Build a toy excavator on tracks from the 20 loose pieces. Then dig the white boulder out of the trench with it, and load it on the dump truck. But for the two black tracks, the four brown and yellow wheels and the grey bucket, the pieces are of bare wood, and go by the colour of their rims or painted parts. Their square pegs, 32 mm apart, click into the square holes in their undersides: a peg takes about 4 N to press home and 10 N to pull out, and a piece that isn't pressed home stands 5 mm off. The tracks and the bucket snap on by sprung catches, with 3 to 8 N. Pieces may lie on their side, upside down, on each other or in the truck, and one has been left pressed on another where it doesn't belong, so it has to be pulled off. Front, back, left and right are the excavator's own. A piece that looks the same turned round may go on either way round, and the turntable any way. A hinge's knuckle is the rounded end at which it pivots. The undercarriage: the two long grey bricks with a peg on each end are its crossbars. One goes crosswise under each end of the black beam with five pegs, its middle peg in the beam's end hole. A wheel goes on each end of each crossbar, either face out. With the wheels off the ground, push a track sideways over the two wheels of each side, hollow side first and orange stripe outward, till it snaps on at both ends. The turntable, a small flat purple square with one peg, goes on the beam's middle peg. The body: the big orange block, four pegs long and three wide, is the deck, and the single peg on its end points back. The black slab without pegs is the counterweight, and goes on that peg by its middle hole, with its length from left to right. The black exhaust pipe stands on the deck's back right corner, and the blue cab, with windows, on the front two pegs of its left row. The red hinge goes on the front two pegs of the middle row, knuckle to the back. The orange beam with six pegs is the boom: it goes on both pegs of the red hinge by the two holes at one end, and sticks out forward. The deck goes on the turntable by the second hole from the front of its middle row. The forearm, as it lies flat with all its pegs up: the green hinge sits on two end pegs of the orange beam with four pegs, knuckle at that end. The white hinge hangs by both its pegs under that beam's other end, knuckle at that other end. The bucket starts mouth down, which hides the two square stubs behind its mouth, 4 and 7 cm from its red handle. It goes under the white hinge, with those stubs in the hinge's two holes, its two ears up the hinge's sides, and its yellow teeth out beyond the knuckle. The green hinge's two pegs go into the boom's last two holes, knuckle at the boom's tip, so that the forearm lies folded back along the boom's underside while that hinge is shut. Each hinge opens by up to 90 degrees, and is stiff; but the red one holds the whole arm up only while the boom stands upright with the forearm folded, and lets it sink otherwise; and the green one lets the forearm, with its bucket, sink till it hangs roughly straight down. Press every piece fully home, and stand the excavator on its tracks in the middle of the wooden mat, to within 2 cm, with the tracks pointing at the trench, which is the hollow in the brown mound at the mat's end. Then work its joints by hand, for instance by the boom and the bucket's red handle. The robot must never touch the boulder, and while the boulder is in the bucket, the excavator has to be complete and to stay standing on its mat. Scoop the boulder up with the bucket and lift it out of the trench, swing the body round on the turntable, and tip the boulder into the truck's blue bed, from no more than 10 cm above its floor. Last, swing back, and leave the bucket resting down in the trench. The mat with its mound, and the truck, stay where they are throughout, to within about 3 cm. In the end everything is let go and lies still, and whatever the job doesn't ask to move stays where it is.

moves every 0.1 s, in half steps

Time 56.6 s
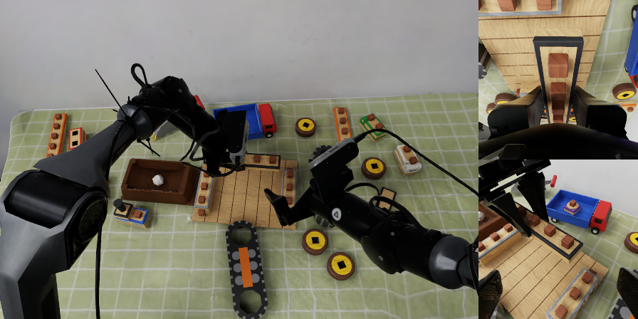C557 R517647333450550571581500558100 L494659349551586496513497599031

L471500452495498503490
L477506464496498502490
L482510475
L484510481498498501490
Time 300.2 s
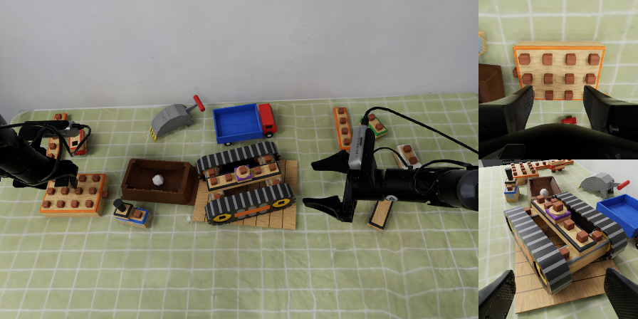C557 R527656335413540527530501596077 L398660341501598518400500502057

L502542508
L503554505
L504554500
L504548500
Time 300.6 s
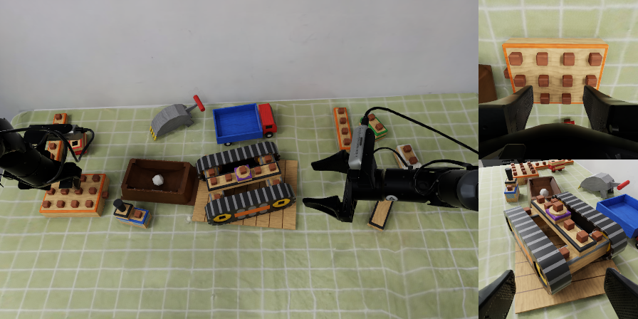C557 R527656335413540527530501596077 L397665343500598519400500502057

L506540499
L508536498
L509536496
L509530496
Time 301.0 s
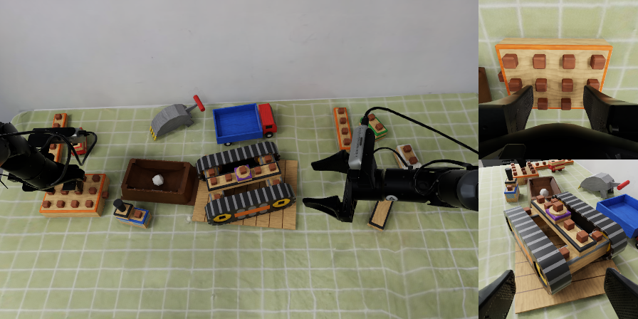C557 R527656335413540527530501596077 L397669344500598519400499501057

L509530496
L509530496
L509530496
L510526493
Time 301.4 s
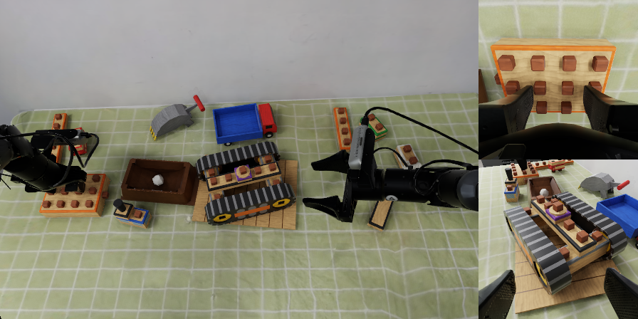C557 R527656335413540527530501596077 L397671344500598519400499501057

L509522491
L509518491
L509518491
L509518491
